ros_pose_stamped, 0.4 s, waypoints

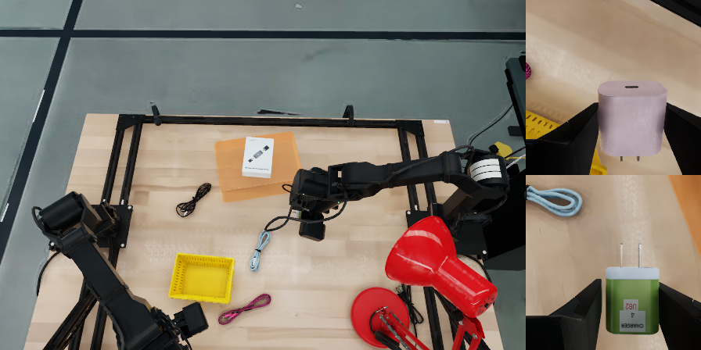R 39 -91 86, 7 35 -93, 98 -18 0, 32. L -275 231 95, -1 0 -100, -43 90 1, 42. Camera -306 21 1031, 43 0 -90, 2 -100 1
right_pose: {position: {x: 0.0389, y: -0.0908, z: 0.0858}, orientation: {x: -0.754, y: -0.631, z: -0.141, w: 0.117}}
right_gripper: {position: 0.0323}
left_pose: {position: {x: -0.2753, y: 0.2308, z: 0.0952}, orientation: {x: 0.218, y: -0.976, z: -0.003, w: 0.002}}
left_gripper: {position: 0.0425}

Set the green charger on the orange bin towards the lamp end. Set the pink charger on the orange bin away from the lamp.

right_pose: {position: {x: 0.0389, y: -0.0906, z: 0.0862}, orientation: {x: -0.754, y: -0.631, z: -0.141, w: 0.117}}
right_gripper: {position: 0.0208}
left_pose: {position: {x: -0.2754, y: 0.2310, z: 0.1045}, orientation: {x: 0.218, y: -0.976, z: -0.002, w: 0.003}}
left_gripper: {position: 0.0311}
